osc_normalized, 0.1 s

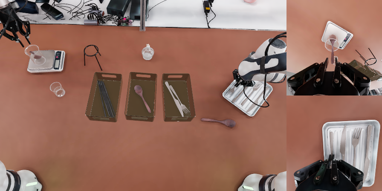R 552 -551 16, 1 0 -100, -70 -71 -1, 7. L 648 590 215, -35 -22 -91, 53 -85 0, 30. Camera -5 5 961, 45 -1 -89, 1 -100 2

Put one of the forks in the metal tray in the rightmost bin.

[-0.016, 0.002, 0.077, -0.005, 0.015, -0.002, 1.00, 0.000, 0.000, 0.000, 0.000, 0.000, 0.000, 0.32]
